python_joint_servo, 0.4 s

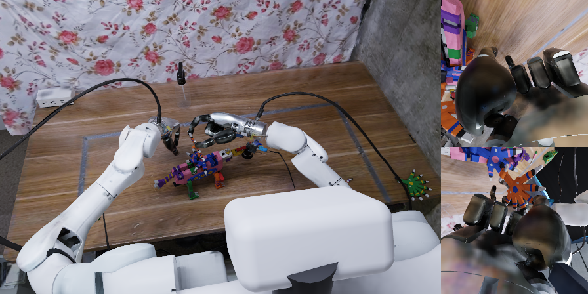R joints -45 -25 -23 -110 -7 -4 33, 498 94 252, -25 90 -35, -96 -28 -2, 34, tips 0 -150 239, 0 -195 241, 9 -149 145, 31 -152 139, 49 -153 126. L joints 27 53 42 -116 39 21 -45, 573 157 127, -5 -10 -99, 100 1 -5, 22, tips -32 155 225, -31 187 222, -17 158 128, 3 162 122, 21 171 111. Camera -174 120 1060, 61 -9 -78, -15 -99 0
right.servo_j([-0.783, -0.440, -0.404, -1.925, -0.126, -0.073, 0.580])
right.gripper.move(0.034)
right.move_thumb(0.000, -0.150, 0.239)
right.move_index(0.000, -0.195, 0.241)
right.move_middle(0.009, -0.149, 0.145)
right.move_ring(0.031, -0.152, 0.139)
right.move_little(0.049, -0.153, 0.126)
left.servo_j([0.470, 0.930, 0.738, -2.018, 0.683, 0.373, -0.787])
left.gripper.move(0.022)
left.move_thumb(-0.032, 0.155, 0.225)
left.move_index(-0.031, 0.187, 0.222)
left.move_middle(-0.017, 0.158, 0.128)
left.move_ring(0.003, 0.162, 0.122)
left.move_little(0.021, 0.171, 0.111)

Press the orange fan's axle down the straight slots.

right.servo_j([-0.763, -0.442, -0.391, -1.980, -0.117, -0.144, 0.613])
right.gripper.move(0.000)
left.gripper.move(0.021)
